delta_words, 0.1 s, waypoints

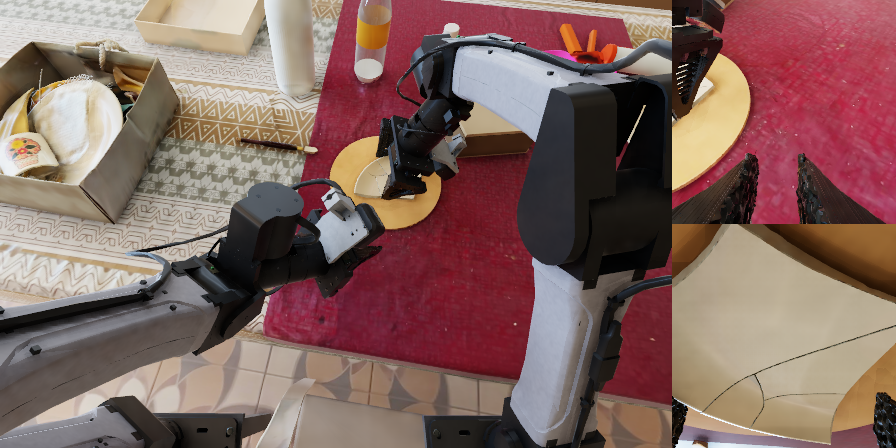R 95 521 369, -38 93 -2, 5 0 -100, 92. L 54 462 203, 82 45 36, 41 -1 -91, 22. Camera 551, 1 89 46, 100 -1 0

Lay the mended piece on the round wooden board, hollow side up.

R right 2 up 60 near 10 tipaway 1 open 2 L up 1 near 1 tipaway 0 close 1
